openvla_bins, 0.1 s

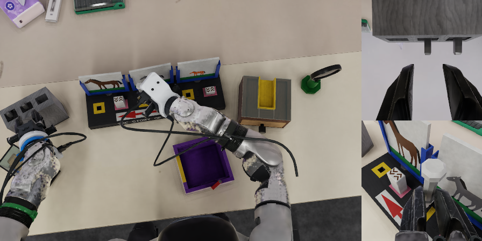R -96 -72 907, -70 -35 62, 59 -78 22, 11. L -351 -11 828, -45 -58 68, -85 50 -14, 30. Camera 958, 0 -28 -96

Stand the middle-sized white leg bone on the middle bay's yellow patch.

128 128 129 128 127 128 0 128 128 128 128 128 128 97
